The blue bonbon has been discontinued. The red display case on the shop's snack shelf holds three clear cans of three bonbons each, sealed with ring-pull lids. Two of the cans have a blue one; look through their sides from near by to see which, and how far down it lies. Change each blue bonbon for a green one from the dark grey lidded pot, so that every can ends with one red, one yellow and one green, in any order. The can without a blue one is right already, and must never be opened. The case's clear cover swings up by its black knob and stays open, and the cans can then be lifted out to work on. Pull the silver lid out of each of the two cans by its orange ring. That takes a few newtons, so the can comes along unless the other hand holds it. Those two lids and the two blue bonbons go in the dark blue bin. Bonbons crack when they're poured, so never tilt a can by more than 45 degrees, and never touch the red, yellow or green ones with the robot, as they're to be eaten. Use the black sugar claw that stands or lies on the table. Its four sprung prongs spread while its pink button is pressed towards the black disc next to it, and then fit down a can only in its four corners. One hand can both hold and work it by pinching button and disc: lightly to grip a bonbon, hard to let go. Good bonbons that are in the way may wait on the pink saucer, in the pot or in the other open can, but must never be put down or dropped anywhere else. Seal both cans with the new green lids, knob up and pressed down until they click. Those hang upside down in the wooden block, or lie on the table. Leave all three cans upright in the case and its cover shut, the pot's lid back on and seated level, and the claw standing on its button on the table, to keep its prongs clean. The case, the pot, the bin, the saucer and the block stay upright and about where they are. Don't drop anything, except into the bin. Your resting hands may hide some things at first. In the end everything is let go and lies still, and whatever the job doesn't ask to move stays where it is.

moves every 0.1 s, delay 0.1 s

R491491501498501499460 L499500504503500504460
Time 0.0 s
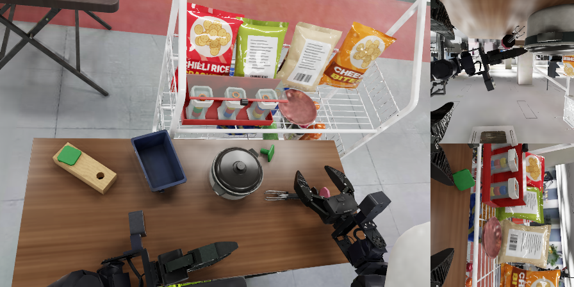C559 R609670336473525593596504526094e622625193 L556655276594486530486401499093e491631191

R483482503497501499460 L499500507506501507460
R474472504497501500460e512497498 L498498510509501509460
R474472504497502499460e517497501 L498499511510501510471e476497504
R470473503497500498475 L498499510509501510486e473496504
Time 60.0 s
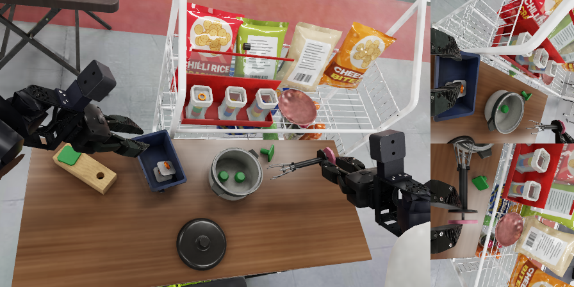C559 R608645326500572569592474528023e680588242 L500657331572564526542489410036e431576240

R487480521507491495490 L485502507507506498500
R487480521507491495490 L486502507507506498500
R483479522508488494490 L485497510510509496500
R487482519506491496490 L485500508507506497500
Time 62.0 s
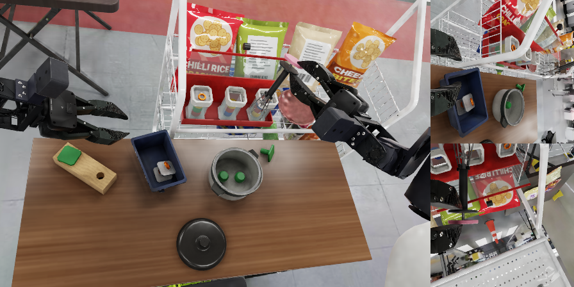C559 R574613363461527588527412539023e671583267 L490656337582552523522507403036e437584246

R481497510514490492490
R481497509514490492490
R480499508514490492490
R489499506508495496490
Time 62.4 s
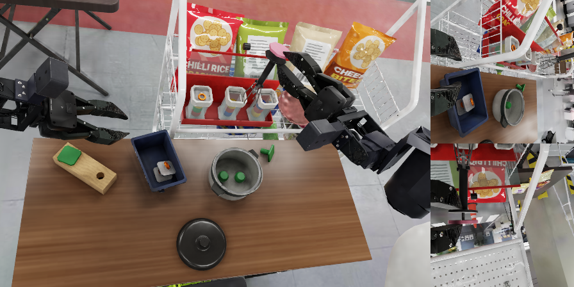C559 R564610367449512585510402520023e669583270 L490656337582552523522507403036e437584246

R491501505507496497490
R488496506510494496490
R488499505509494495490
R494499504505497497490
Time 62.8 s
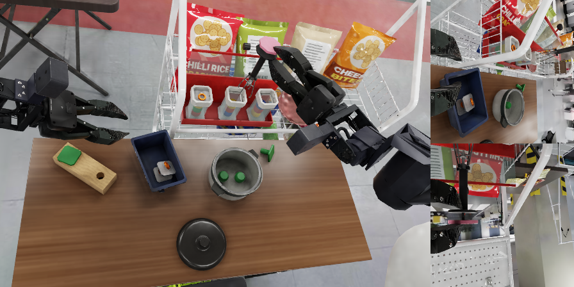C559 R560610368443506582502400508023e667584272 L490656337582552523522507403036e437584246

R497502502503499499490
R497504502
R497507501502499500490
R497507501502498499490
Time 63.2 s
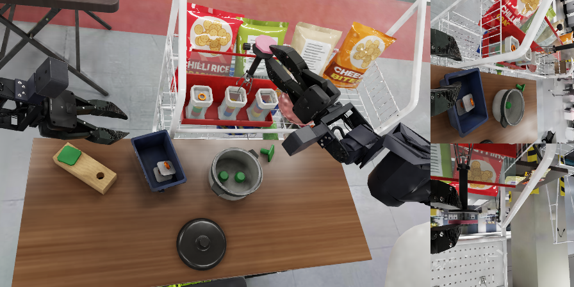C559 R558611369441503581500400504023e666585273 L490655337582552523522507403036e437584246

R498507501
R498505501502499499490
R498502500
R499502500
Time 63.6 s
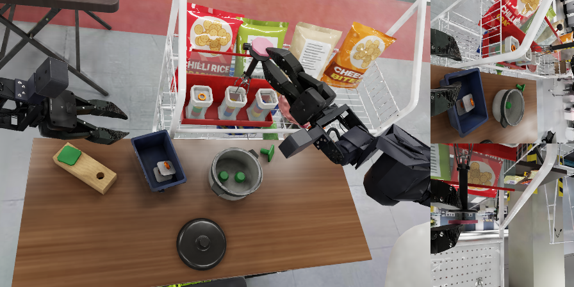C559 R557613370440502580499400502023e665586273 L490655337582552523522507403036e437584246

hold
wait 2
R499501500500497501490
R499504500499495501490
R504511502
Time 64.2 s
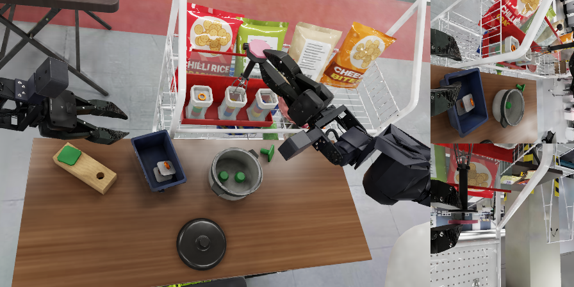C559 R556614369438502578499400501023e665586273 L490655337582552523522507403036e437584246

R504514503
R501521501
R499522499
R500519500
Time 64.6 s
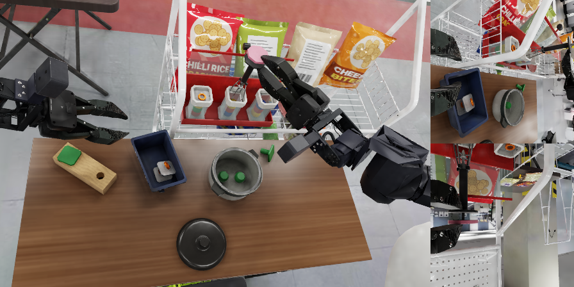C559 R557620370436502577500400502023e664587273 L490655337582552523522507403036e437584246

R500514500
R500511500
R500509500
R500508500
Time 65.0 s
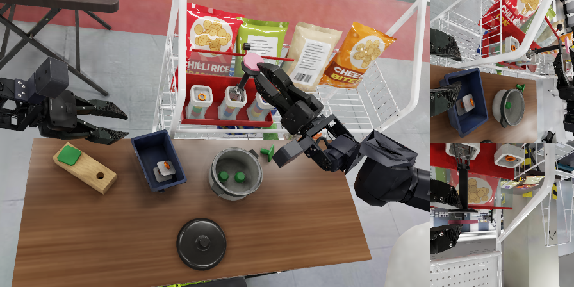C559 R557626370436502577499400502023e663589273 L490655337582552523522507403036e437584246

R500508500
R500508500
R500508499
R500505499
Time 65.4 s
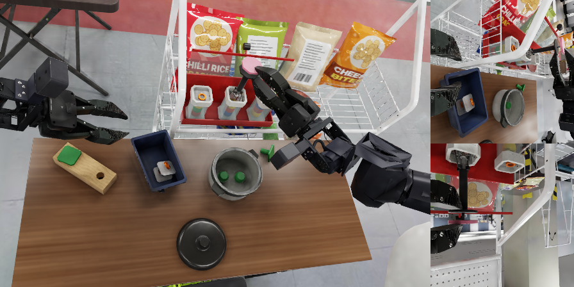C559 R557629370436502577499400502023e662591273 L490655337582552523522507403036e437584246

R500502500
hold
hold
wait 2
R500500500500500500514
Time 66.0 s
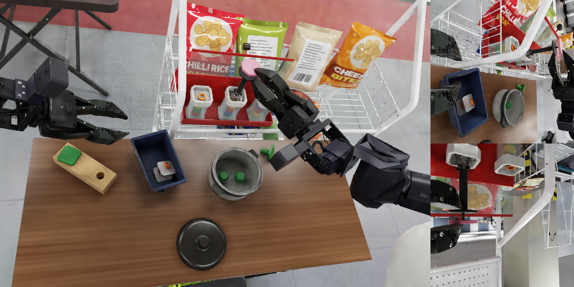C559 R557630370436502577499400502023e662591273 L490655337582552523522507403036e437584246

hold
hold
R500500500500500500494
R500500500500500500490
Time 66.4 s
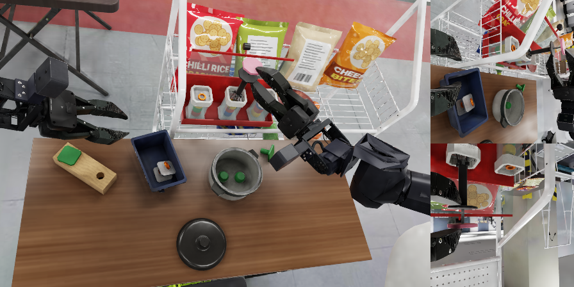C559 R557630370436502577499400502036e662591273 L490655337582552523522507403036e437584246

R500500500500500500491
R500500500500500500495
hold
hold
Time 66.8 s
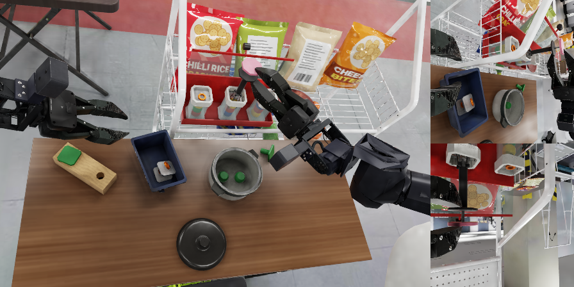C559 R557630370436502577499400502030e662591273 L490655337582552523522507403036e437584246

hold
R500486500500500500506
R500473500
R500453501
R500443501
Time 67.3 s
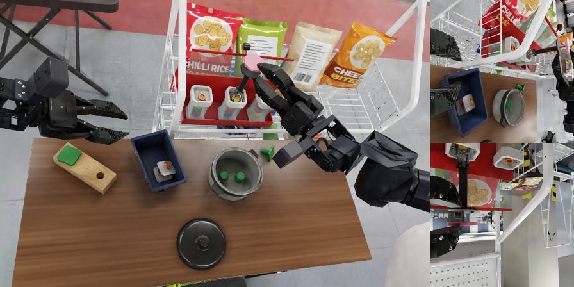C559 R557624369436503577499400503030e664588273 L490655337582552523522507403036e437584246

R511454498
R523470494
R532491492500502500500
R533496491
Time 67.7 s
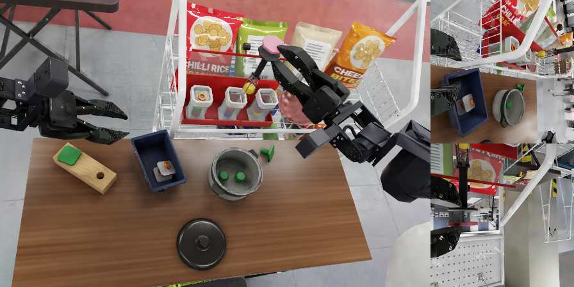C559 R563609368437502577499400502030e670581269 L490655337582552523522507403036e437584246

R533503491500502500500
R535503494
R533505497499502500500
R535506501
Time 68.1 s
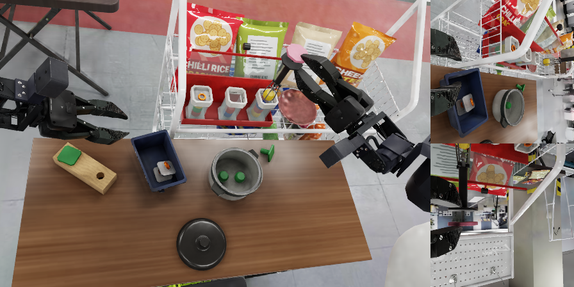C559 R576610365438502579500400502030e677576261 L490655337582552523522507403036e437584246

R535508505500503500500
R536510509500503499500
R533512511
R533512514500503500500
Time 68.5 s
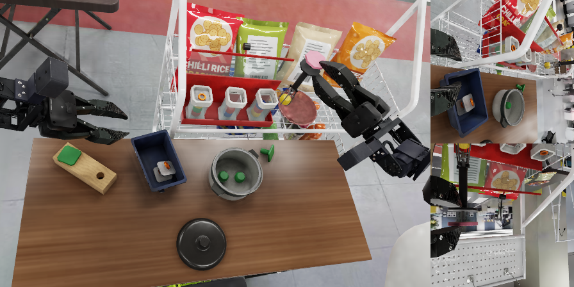C559 R589613366440502580500400502030e680573256 L490655337582552523522507403036e437584246

R531514516500503500500
R529515517
R528515520500502500500
R528515521500503500500
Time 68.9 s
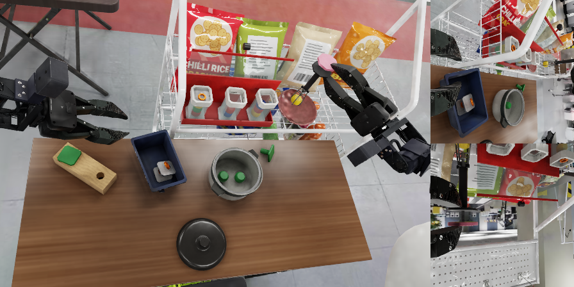C559 R601618372442502581500400502030e680573256 L490655337582552523522507403036e437584246

R526515520
R526515521500502499500
R522519519
R516522514501502500500
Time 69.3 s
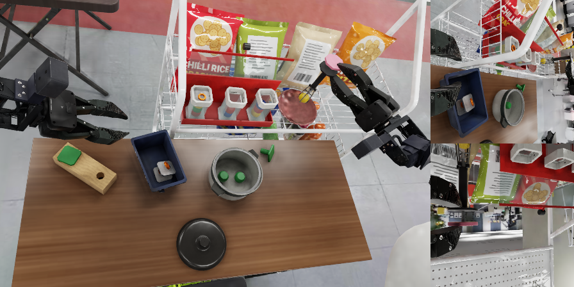C559 R610625380444502583499400502030e677577259 L490655337582552523522507403036e437584246

R509517508
R504516503
R502515501
R501517499
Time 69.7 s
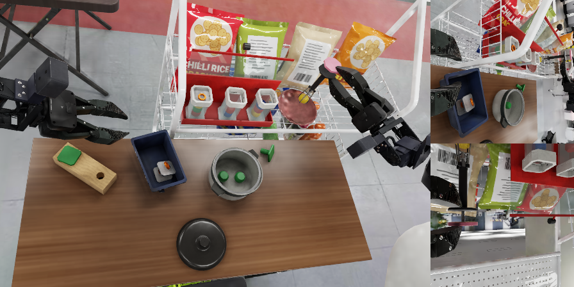C559 R614631383445501584500400501030e675581262 L490655337582552523522507403036e437584246

R501514499
R501508500
R500506500
R500507500
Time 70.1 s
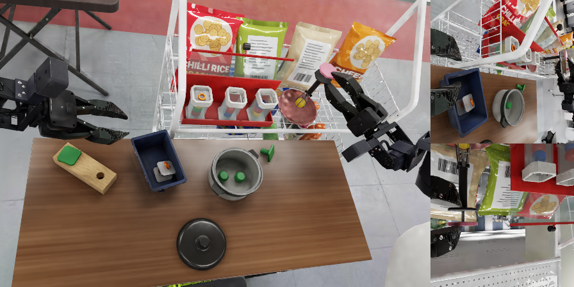C559 R614636383445502584500400502030e673583263 L490655337582552523522507403036e437584246

R500508499
R501508499
R501508500
R500507500
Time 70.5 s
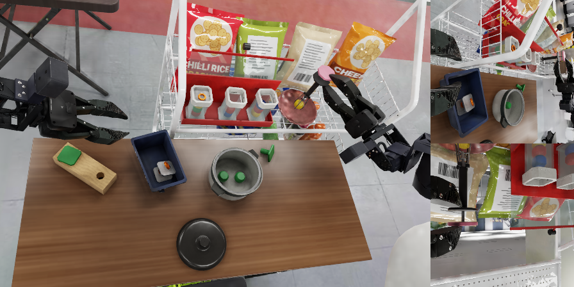C559 R614638383445501584500400501030e672585264 L490655337582552523522507403036e437584246

R500504500
hold
hold
hold
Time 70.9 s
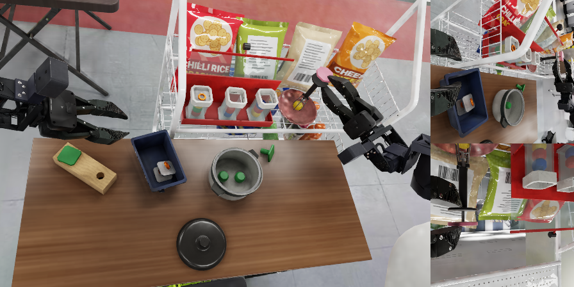C559 R614640383445502584500400502030e672586264 L490655337582552523522507403036e437584246

hold
R500500500500500500490
hold
R500500500500500500484
R500500500500500500486
R500500500500500500489
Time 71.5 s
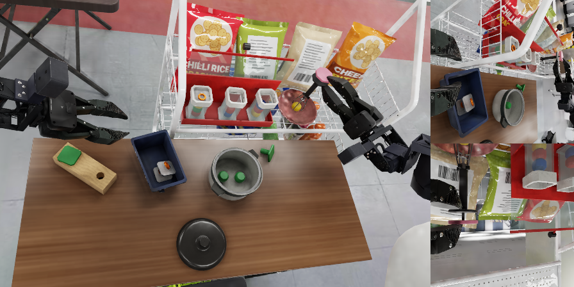C559 R614640383445502584500400502024e672586264 L490655337582552523522507403036e437584246

R500500500500500500490
R500500500500500500490
R500500500500500500490
R500479500
R500459499
R490446498501498500490
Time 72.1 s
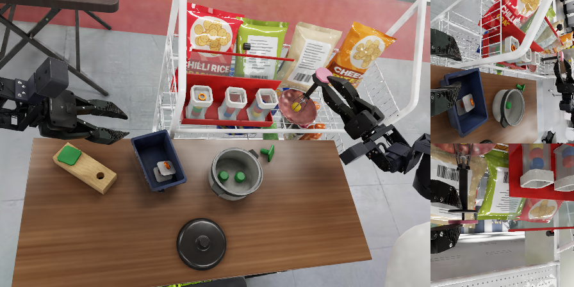C559 R613639382445503583499400503023e672585263 L490655337582552523522507403036e437584246

R476448494501495500490
R465455489501493501490
R463460488501494501490
R465470489500494501490
